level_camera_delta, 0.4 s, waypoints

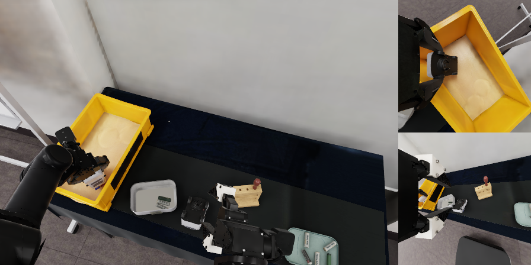R 27 830 261, -23 84 49, -24 44 -87, 83. L -390 961 424, -15 97 21, 82 0 57, 76. Camera 1058, 0 84 53, 100 0 0

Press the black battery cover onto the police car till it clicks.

R500500500 L499501499500500500507
